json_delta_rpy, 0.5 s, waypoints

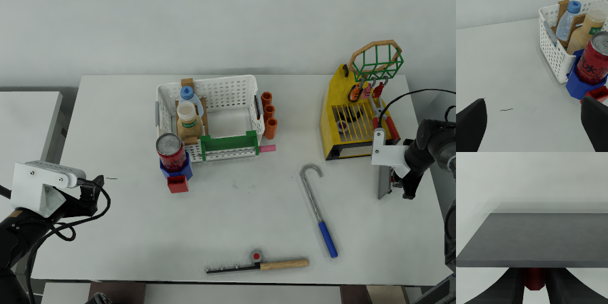R 325 -380 51, -1 -8 -100, 98 -22 1, 15. L 237 310 267, 80 -16 -58, -20 -98 0, 76. Camera 3 14 854, 44 3 -90, 2 -100 -3

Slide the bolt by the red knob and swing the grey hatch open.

{"right": {"position": {"x": 5.3, "y": -22.1, "z": 0.9}, "rotation": {"roll": -3.7, "pitch": 1.3, "yaw": 15.6}, "grip": 0.13}, "left": {"position": {"x": 0.1, "y": 0.1, "z": 0.4}, "rotation": {"roll": 0.1, "pitch": 0.1, "yaw": -0.4}}}
